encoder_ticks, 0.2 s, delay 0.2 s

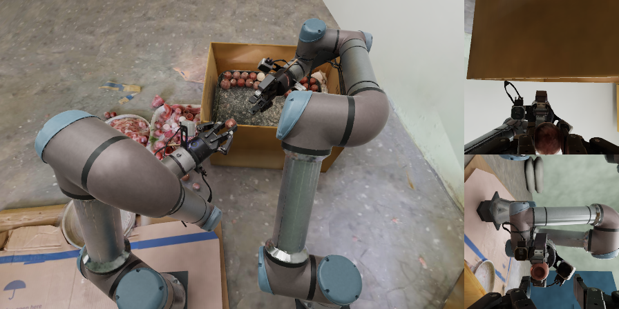R joints 76 -47 58 -14 -54 -88, 518 -77 432, -65 76 -5, -4 3 100, 54. L joints 53 -69 144 -252 -102 0, 463 -1 407, 65 -76 -4, 76 65 -1, 30. Camera -80 14 1112, 52 -2 -85, -6 -100 -2
2917,1508,2709,1891,1429,1047,54,2654,1266,3682,-820,884,2053,30

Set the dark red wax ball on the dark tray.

2932,1498,2748,1906,1445,1027,54,2639,1252,3648,-797,888,2058,0
